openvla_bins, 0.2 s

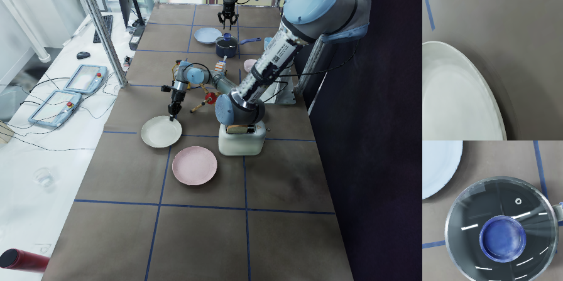R 110 -770 1501, -1 57 82, 97 19 -12, 40. L -228 -126 1281, -30 92 25, 31 -15 94, 6. Camera 1008, 1 -57 -82

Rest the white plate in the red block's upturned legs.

128 128 128 128 128 128 115 128 124 122 128 128 128 0
